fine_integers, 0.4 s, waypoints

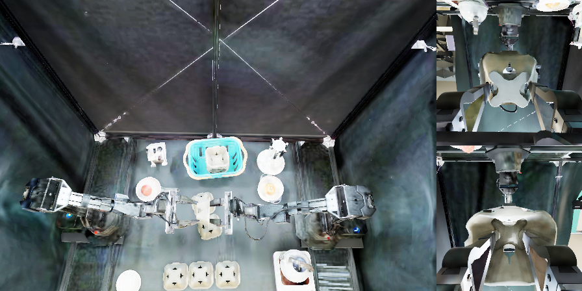R -2 33 246, -1 100 -3, -100 -1 0, 39. L -2 59 246, 0 -100 0, 100 0 -1, 53. Camera -223 -3 1254, 44 -1 -90, 2 -100 2
-232,3294,24626,-12362,12261,12002,3900,-212,5869,24623,12012,12153,-12212,5317

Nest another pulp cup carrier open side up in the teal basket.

-232,3294,24624,-12348,12269,11992,6042,-212,5869,24623,12020,12144,-12223,6080
